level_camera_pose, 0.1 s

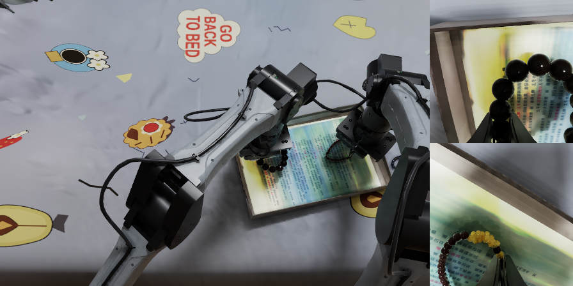R 299 819 363, -1 100 -2, 72 -1 -70, 4. L 91 801 350, -4 100 0, 98 4 19, 14. Camera 873, 0 91 43, 100 0 0
R575705341499600498572499430004 L523700338496600500598504519014

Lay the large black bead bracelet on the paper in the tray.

R575704340500600499572499431025 L523704336497600497598503521000
